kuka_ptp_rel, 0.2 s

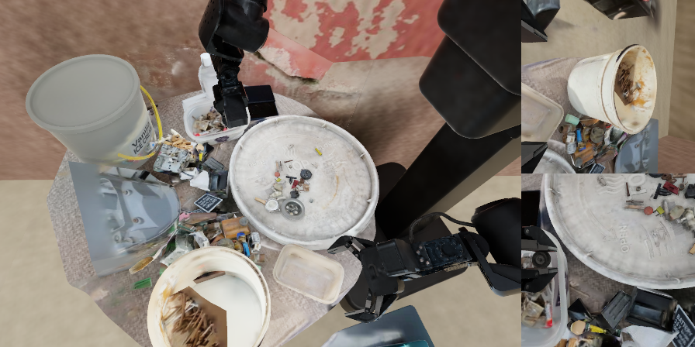R joints -81 -49 120 -101 -34 49 33, 390 -291 115, -3 -3 -100, 99 -12 -3, 20. L joints 35 12 0 -137 11 46 -2, 350 210 179, 79 -17 -59, -18 -98 4, 107. Camera 518 268 780, -18 -48 -86, -94 35 0

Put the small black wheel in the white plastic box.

R: PTP_REL {A1 1.26, A2 -0.33, A3 -1.47, A4 6.09, A5 3.88, A6 -3.90, A7 5.99}
R: GRIP(9.5)
